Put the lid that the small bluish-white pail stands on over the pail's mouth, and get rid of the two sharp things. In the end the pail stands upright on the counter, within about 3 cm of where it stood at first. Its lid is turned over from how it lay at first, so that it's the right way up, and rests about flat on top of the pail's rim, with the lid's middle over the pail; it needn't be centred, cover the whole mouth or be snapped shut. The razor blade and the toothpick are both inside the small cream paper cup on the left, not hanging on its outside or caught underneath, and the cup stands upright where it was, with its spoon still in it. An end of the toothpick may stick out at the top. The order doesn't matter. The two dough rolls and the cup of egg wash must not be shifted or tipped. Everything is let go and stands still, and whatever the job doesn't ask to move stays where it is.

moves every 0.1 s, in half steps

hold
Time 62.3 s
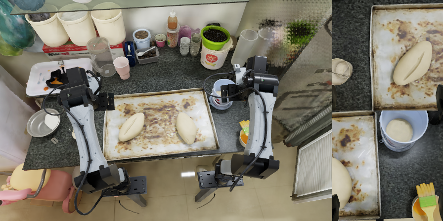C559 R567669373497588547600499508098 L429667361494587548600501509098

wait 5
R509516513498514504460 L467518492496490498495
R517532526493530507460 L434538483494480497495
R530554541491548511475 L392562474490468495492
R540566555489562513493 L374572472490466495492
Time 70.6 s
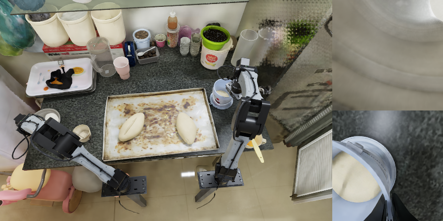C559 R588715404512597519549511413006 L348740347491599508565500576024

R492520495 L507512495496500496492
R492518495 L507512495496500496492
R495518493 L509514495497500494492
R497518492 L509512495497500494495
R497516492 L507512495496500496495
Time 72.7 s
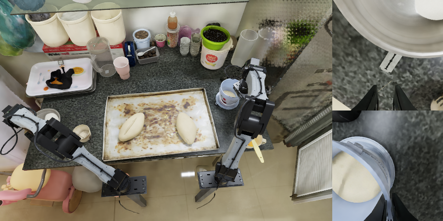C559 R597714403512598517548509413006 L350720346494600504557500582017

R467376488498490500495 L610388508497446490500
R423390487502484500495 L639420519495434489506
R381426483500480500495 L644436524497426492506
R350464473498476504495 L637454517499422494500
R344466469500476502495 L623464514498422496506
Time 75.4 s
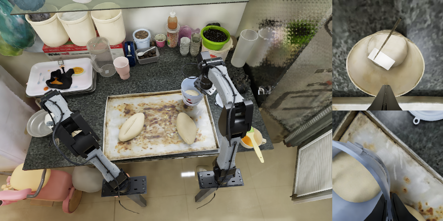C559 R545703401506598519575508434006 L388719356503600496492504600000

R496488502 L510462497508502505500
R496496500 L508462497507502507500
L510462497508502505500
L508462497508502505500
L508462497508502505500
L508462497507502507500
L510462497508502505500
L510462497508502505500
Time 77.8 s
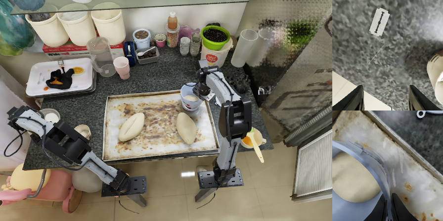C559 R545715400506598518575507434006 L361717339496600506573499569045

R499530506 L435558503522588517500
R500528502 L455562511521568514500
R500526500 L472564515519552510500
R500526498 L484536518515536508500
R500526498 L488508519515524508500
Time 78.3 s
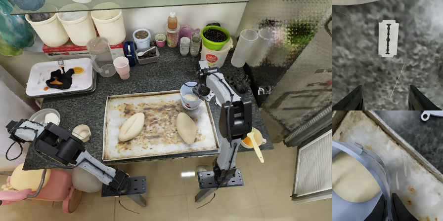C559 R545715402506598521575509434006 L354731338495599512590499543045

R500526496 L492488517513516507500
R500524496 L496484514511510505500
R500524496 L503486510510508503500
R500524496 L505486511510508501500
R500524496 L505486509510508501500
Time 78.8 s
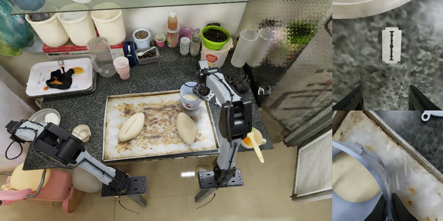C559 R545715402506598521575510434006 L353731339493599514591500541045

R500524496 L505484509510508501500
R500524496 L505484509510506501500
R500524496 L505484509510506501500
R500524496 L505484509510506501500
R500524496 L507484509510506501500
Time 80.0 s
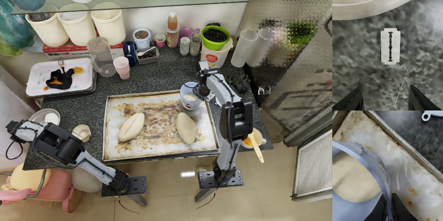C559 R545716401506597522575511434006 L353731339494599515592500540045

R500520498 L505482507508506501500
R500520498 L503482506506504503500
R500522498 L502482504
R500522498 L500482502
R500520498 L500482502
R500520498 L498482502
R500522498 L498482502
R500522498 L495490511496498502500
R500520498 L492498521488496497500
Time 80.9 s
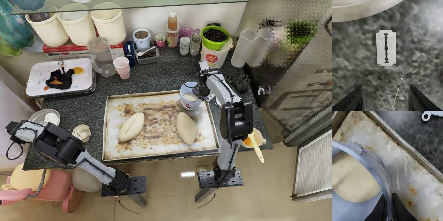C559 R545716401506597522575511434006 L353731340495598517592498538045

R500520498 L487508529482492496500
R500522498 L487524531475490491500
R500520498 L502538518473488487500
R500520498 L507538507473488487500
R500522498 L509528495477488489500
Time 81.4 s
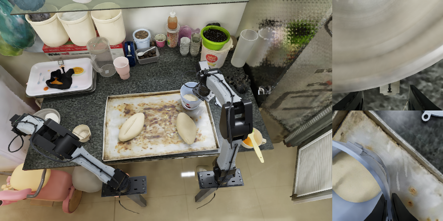C559 R545716401506597522575511434006 L350737346498600509592498540045

R500522498 L505518492481490494500
R500522498 L505516494484492496500
R500522498 L507516495486494496500
R500522498 L506516497486496496500
R500520498 L506518497488496497500
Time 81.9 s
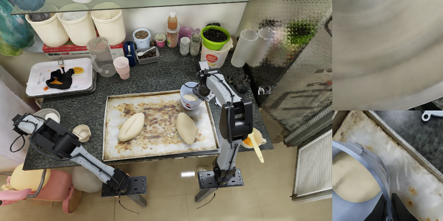C559 R545716401506597522575511434006 L350739346499600506591498542045

R500520498 L504520496488496497500
R500520498 L504516496488496497500
R500520498 L502514496490496497500
R500522498 L502514496490496497500
R500522498 L504514496490496497500
R500522498 L502514496490496497500
R500522498 L502514496490496497500
R500522498 L502514496490496497500
R500522498 L502514496490496497500
R500520498 L502514496490496497500
R500522498 L504514496490496497500
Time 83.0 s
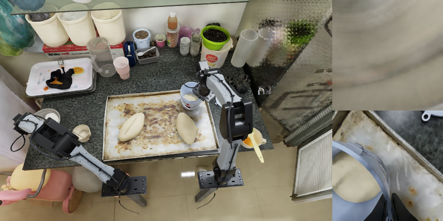C559 R545716401506597522575511434006 L350740346499600504590499543045

R500522498 L507514495492498497500
R500520498 L507512495494498497500
R500522498 L505512494
R500522498 L507512495
R500522498494500499540 L507512495496500496495
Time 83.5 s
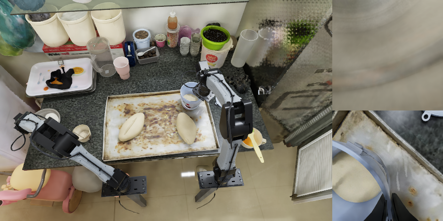C559 R545716401506597522575511434013 L350740346499600502590500544044

R500522498494500499540 L506512497498500496495
R500518496494500499533 L507512495498500496492
R500512496494500499509 L507512495498500496492
R500512496 L507512495496500496492
R501512494494500499500 L507512495496500496492
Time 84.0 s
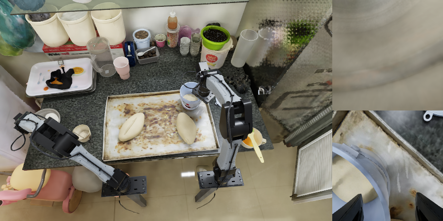C559 R545717402505597523575511434052 L350740346499600502590500544031

R501512494494500499500 L507512495498500496492
R501510494494500499500 L507512495498500496492
R500508496494500499500 L507512495498500496492
R500508496 L507512495498500496492
R500508496494500499500 L507512495498500496492
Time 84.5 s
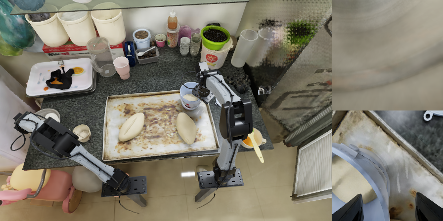C559 R545717402505597523575511434052 L350740346499600502590500544021

R500508496494500499500 L507512495498500496492
R500508496494500499500 L507512495496500498495
R500508496494500499500 L507512495496500498506
R500506496 L507512495
R500504496 L507512495
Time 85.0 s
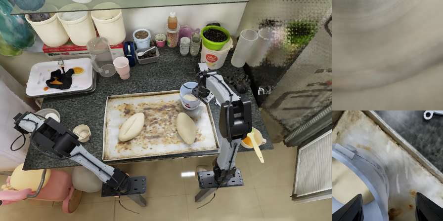C559 R545719402506598521575510434052 L350740346499600502590500544021

L507512495
R500496498 L506512497
R500496498 L506512497
R500496498 L507512495
R500496498 L506512497
R500496498 L506512497
R500466498 L507486495
R500438498 L507458493
R514412502500508504500 L509412491
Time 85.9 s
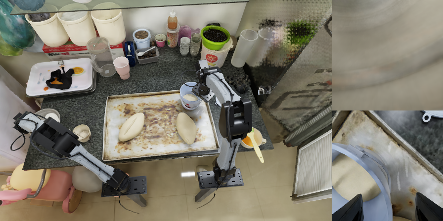C559 R544713403506597522575511434052 L350739346501600501590499544021

R530404501497514506500 L507368491
R560436501491528509500 L509334491498496500500
R588472504486540515500 L522320486496492500500
R602526503478548518500 L564358489495464493500
R598558509478548520500 L601406493493436489500
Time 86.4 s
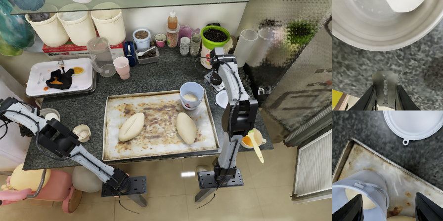C559 R560703407506598519558513419052 L349714348497600502586501552021

R575580510478542518500 L629450500494414485500
R557590512478534516500 L629448512498402496500
R533590512480524514500 L615438519501394508500
R519590512485516510500 L600438521504390515500
R509576511489510509500 L585452528508394519500
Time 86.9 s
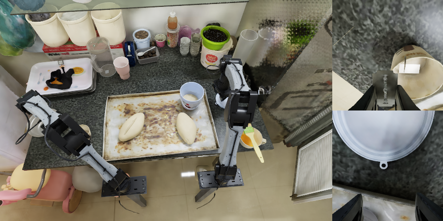C559 R571722408502600501541501409052 L375713351508600494546501589021

R505566511491506507500 L580468527508398519500
R503546506495506506500 L562490523510422517500
R504530504497504506500 L544504521510446517500
R504514502502504504500 L517494514512468515500
R502510500 L498478514514480516500
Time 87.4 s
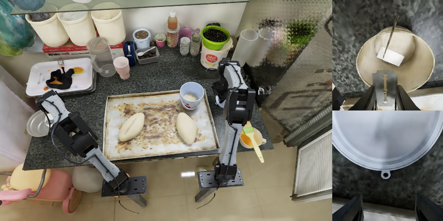C559 R571728409501600499540498408052 L388718353508599493512506599021

R502510498 L491464511516488518500
R502510498 L493462507514494516500
R502510496 L498460504513496513500
R502510496 L498458504513498511500
R502510496 L498458502511500511500
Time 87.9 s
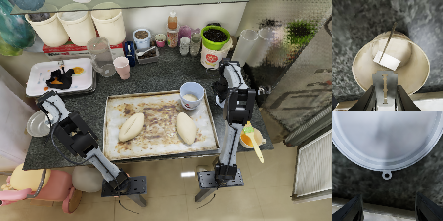C559 R571728409501600499539499408052 L387719354506600495507505600021

R502510496 L498458502511500511500
R502510496 L498458502511500511500
R502510496 L498458502511500511500
R502510496 L498458502511500511500
R500506496 L498458502511500511500
L498462502511500511500
L498472502509500509500
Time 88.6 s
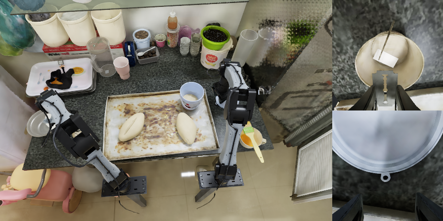C559 R572729409500600499538499408052 L386715355502600498507502600021

L500486500504500504500
hold
hold
hold
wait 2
L498516498
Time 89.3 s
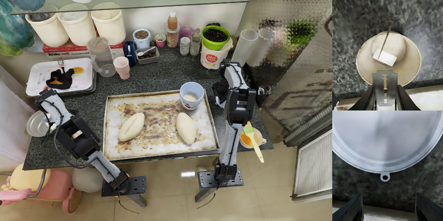C559 R571730409499600499538499408052 L386714355501600499507501600021

L498530496
L498542496
L494546499
L490544503504500504500
L489540505506500505500
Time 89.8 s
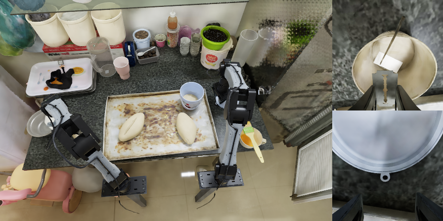C559 R571730409499600499538499408052 L388722353503600498507502600021

L487532505504500504500
L487528507
L489524507
L492526503
L494526499
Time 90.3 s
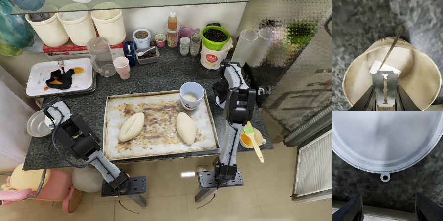C559 R571730409499600499538499408052 L387726354501600500507500600021

L494528499
L494530499
L494528499
L494524499
L496520498
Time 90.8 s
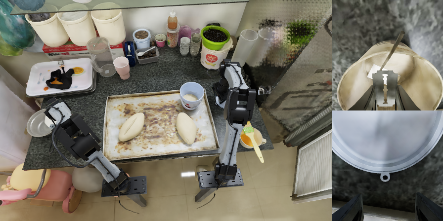C559 R571730409499600499538499408052 L387728354500600501507499600021

L496520498
L496518496
L496518496
L496518496
L498518496
L498518496
L498518496
L496518496
L496518496
L498516496
L498516498
L498516496
L498516496496500498514
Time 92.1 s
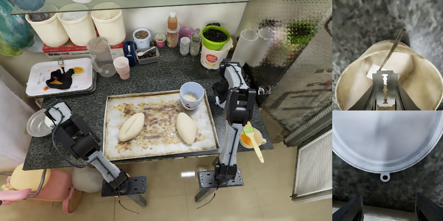C559 R571730409499600499538499408052 L387728354499600501507499600021

L498516496496500498508
L498516496
L498516496
L498516496
L500516496
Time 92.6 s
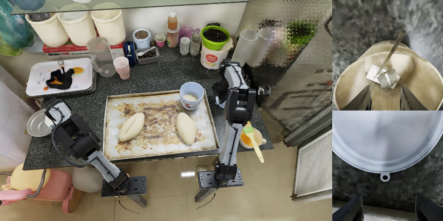C559 R571730409499600499538499408052 L387729354500600501507499600030

L500512496
L500506498
hold
L498464500500508500500
L498426500500516500500
L483388490500540500500
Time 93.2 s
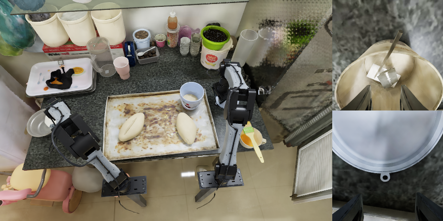C559 R571730409499600499538499408052 L386726355500600500511500599030

L470362479500562500500
L455394453496582498500
L447438434492596495500
L446478426489606493500
L441498431489612493500
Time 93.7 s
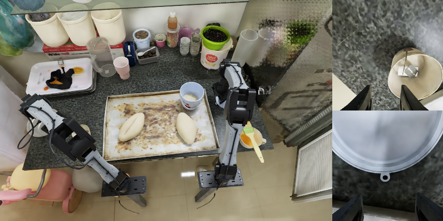C559 R571730409499600499538499408052 L372712348498600502553499585030

L438502443492616495500
L437500451496618496500
L446512460496614498500
L455526467498608498500
L474546479498592498500
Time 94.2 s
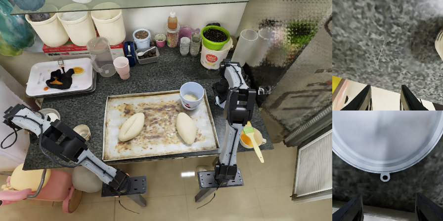C559 R571730409499600499538499408052 L361716338501600499592500539030

L479558490502576500500
L488546499502552500500
L490528503502532500500
L487508505504518502500
L492502503504512500500
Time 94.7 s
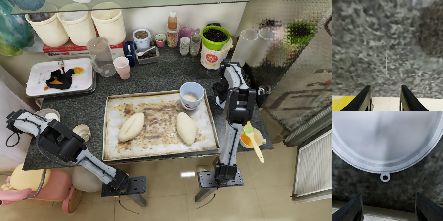C559 R571730409499600499538499408052 L359723337501600499599500515030

L496502502502508500500
L498500500502506498500
hold
hold
hold
R498510504 L500518498502504498495
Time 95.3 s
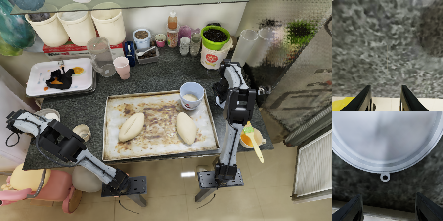C559 R571730409499600499538499408052 L359723337500600499599500513028

R495520506 L502534498500504498495
R495532508 L502550498
R493540509 L502556502
R493546509 L498558504
R495548510 L495554506
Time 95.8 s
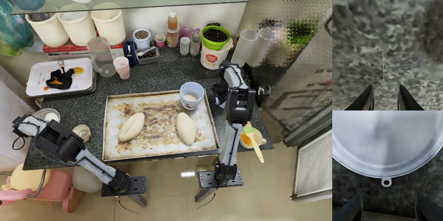C559 R571733409499600500538500407052 L360732336502600498599498512025

R495546508 L493538507
R495544508 L491532507504504504500
R495544506 L493528505
R496546504 L498528504
R496546502494500501500 L498526504
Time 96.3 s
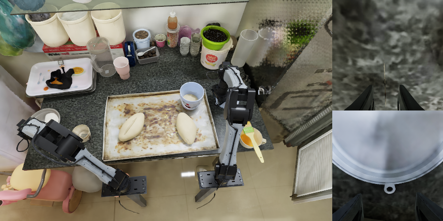C559 R571735410500600502537502407052 L360738337501600499599499511025

R496544500494500501500 L498518504
R496548500492500501500 L498518504
R494550497492500501500 L500520502
R494552497492500501500 L502522502
R494550495492500501500 L504520500
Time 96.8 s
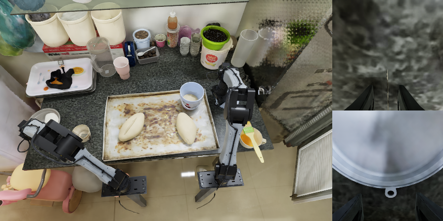C559 R571737410500600502537502407052 L359740337500600499599500511025

R494546497492500501500 L504520500
R494542497492500501500 L506520501
R494542497492498501500 L506520499
R494542497492498501500 L506520499
R494542497492498501500 L506520499
R494542495492498501500 L506520499
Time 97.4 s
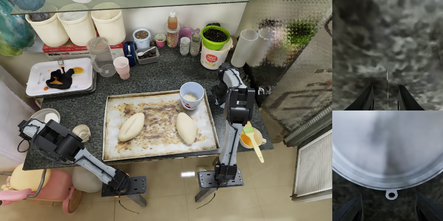C559 R572737410500600503537502407052 L359740337500600499599500511025

R494542495490498501500 L506520499
R494540495490498501500 L506520499
R494538495492498501500 L506520499
R494536495492498501500 L506520499
R494536495492498501500 L506520499
R494536495492498501500 L506520499
R494536495492498501500 L506520499
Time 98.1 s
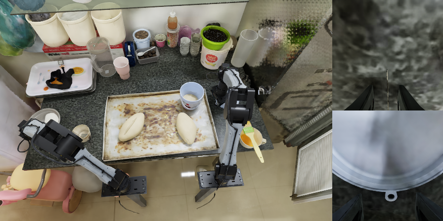C559 R572738410500600502537502407052 L359740337500600499599500511025

R494536495492498501500 L506520499
R494532497492498501500 L506520499
R496522498 L506520499
R496508502 L506520499
R496508502 L506520499
R496508502 L506520499
R496508502 L506520499
R496508502 L506520499
R496508502 L506520499
R496508502 L506520499
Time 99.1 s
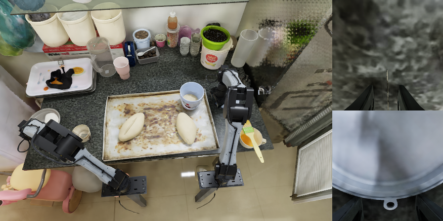C559 R571741410499600499537499407052 L359740337500600499599500511025

R496508500 L506520499
R496508500 L506520499
R496508500 L506520499
R496508500498500500460 L504518500498500498495
R496508500498500500460 L502514500500500498495
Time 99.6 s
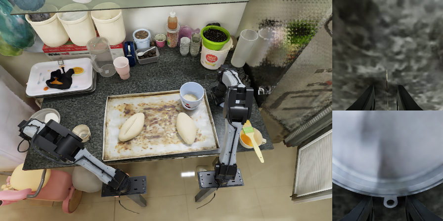C559 R571741411499600500537501407023 L359740337500600500599500511022

R499508494496500500468 L500514500500500498492
R501508492496500500487 L500514500500500498492
R501508492496500500489 L500514500500500498492
R501508492496500500489 L500514502500500498493
R501508492496500500489 L499512490500500498494
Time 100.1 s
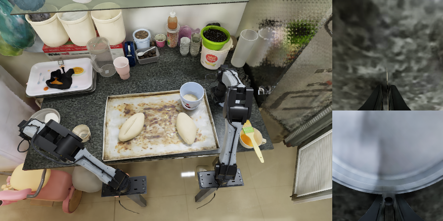C559 R571741411499600500537501407012 L359740337500600500599500511010

R501506492 L501508476500500498495
R501506492 L502508462500500498495
R501506492 L505508452
R501506492 L510510443
R501506492 L515510439
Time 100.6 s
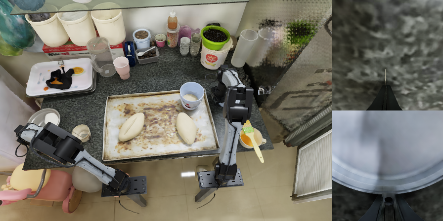C559 R571741411499600500537501407012 L357740332499600503599501512000

R501506492 L517510439494502495500
R501508492 L519508442492502495500
R501506492 L519508452492502495500
R501506492 L519508454492502495500
R501506492 L521508456492502495500
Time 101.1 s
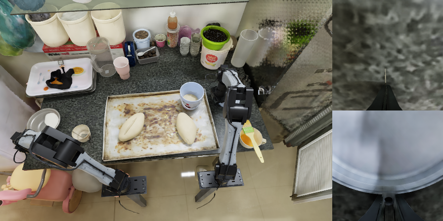C559 R571741411499600500537501407012 L357740327498600504599501511000

R499506492 L521508458493500493500
R499506492 L520508462493500493500
R501506492 L520508464493500493500
R501506492 L522508462493500493500
R501506492 L522508464493500493500
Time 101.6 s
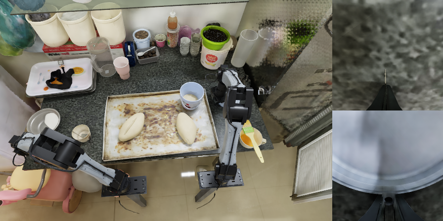C559 R571741411499600500537501407012 L357740323498600504599502511000

R501506492 L522506468493500493500
R499506492 L523502474493500493500
R501506492 L523502478493500493500
R501506492 L523502478493500493500
R501506492 L523502478493500493500
R499506492 L523504478493500493500
R501506492 L523502478493500493500
R501508492 L523502478493500493500
R499506492 L523502478493500493500
R499506492 L523502478493500493500
R501506492 L523504478493500493500
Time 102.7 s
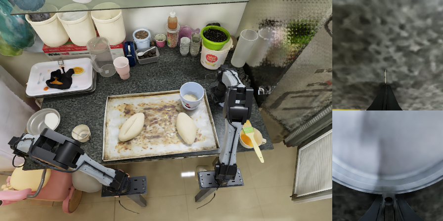C559 R571741411499600500537501407012 L358740322498600503599502510000

R501506492 L520504480493498493500
R501506492 L518502486495498493500
R499506492 L517502488495500493500
R501506492 L517502488495500493500
R501506492 L517502488495500493500
R501506492 L517502488495500493500
R499506492 L517502488495498493500
R501506492 L517502490497498494500
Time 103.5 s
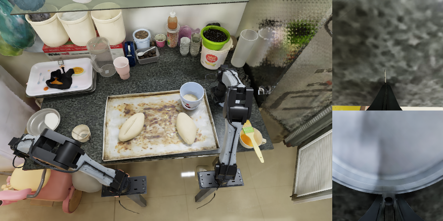C559 R571741411499600500537501407012 L358740321498600502599502510000

R501506492 L517502490497498494500
R501506492 L515502492497498494500
R501506492 L515502492497500494500
R501506492 L515502494497500494500
R501506492 L515502494497500494500
R499508492 L515502494497498494500
R501506492 L515502494497498494500
R501506492 L515502494497500494500
R501506492 L515502494499500494500
R501506492 L515502494499498494500
R501506492 L515502494499498494500
R501506492 L508502497499500494520
R499506492 L502500500499500494520
R501506492 L502500500499500494513
R501506492 L499500508
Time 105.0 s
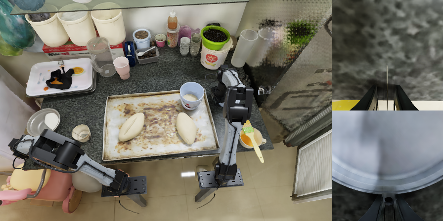C559 R571741411499600500537501407012 L359740318499600499599501511019

R499506492 L497476512
R499506492 L497454512
R501506492 L495438493
R501506492 L490426477506498503500
R501506492 L492432465506498505500
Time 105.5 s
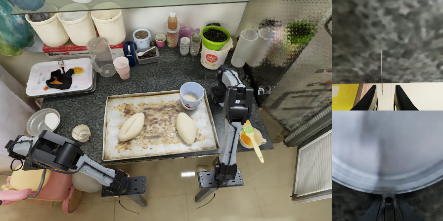C559 R571741411499600500537501407012 L361737314505600497599495512019

R501506492 L492430467507498507500
R501506492 L485436490507502511500
R501506492 L483446508507504511500
R501506492 L480454518509504513500
R501506492 L480458520509504513500
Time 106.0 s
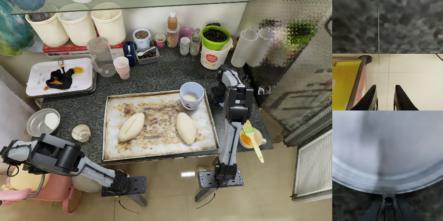C559 R571741411499600500537501407012 L362734308507600496599494514019

R499506492 L479458522509504513500
R501506492 L480458520509502513500
R501506492 L480458520509502513500
R499506492 L480458520509502513500
R501506492 L480458520509502513500
R501506492 L479458522509502513500
R501506492 L480458520509502513500
R501506492 L480462520509502513500
